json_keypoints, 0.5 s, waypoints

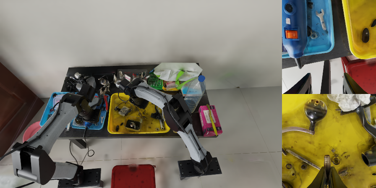R 363 -44 74, 17 -19 -97, -61 -79 5, 7. L 259 219 153, 13 -3 -99, -28 -96 0, 38. Camera -113 -20 925, 55 -2 -84, -8 -100 -3
{"right": {"points": [342.9, -20.6, 190.1, 371.5, -33.2, 73.4, 355.0, -54.3, 74.8]}, "left": {"points": [242.7, 223.0, 271.5, 250.7, 191.0, 152.5, 266.6, 246.9, 152.7]}}

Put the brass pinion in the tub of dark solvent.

{"right": {"points": [268.8, -0.8, 226.7, 293.5, -2.5, 108.8, 284.3, -21.8, 109.1]}, "left": {"points": [242.1, 222.0, 271.1, 251.3, 190.3, 152.1, 266.8, 246.3, 152.6]}}
